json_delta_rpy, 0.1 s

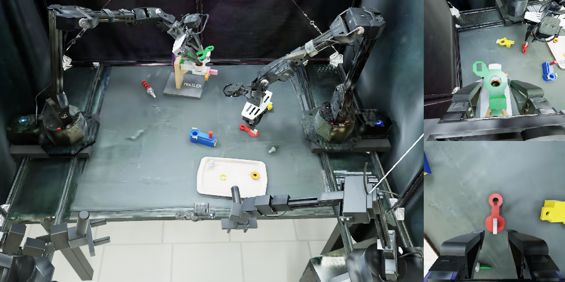R 17 -192 56, 3 6 -100, 84 -55 -1, 28. L 263 4 172, -14 -72 -68, -98 20 -2, 52. Camera -883 -16 1017, 65 -2 -76, -2 -100 0

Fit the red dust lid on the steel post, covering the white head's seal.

{"right": {"position": {"x": 0.0, "y": 0.4, "z": 0.5}, "grip": 0.46}, "left": {"grip": 0.20}}
